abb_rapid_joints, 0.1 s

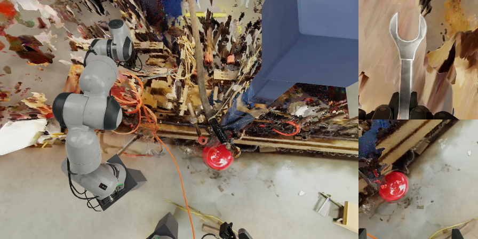R joints -2 -64 -9 -163 -6 127 -7, 346 -308 1244, 46 -1 -89, 1 -100 2, 89. L joints 22 28 24 -100 -14 126 -66, 485 695 1025, 0 0 -100, 89 45 0, 16. Camera 297 -1 2101, 18 22 -96, 78 -62 0
T_ROB_R: MoveAbsJ [-2.3,-63.7,-8.9,-162.8,-6.2,126.5,-6.7], vmax, fine, tool0;
T_ROB_R: g_MoveTo 89.2;
T_ROB_L: MoveAbsJ [22.0,28.2,23.6,-100.1,-13.7,125.6,-66.4], vmax, fine, tool0;
T_ROB_L: g_MoveTo 15.6;

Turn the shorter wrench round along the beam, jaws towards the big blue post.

T_ROB_L: MoveAbsJ [21.6,26.7,24.2,-99.3,-12.7,122.8,-66.2], vmax, fine, tool0;
T_ROB_L: g_MoveTo 0.5;
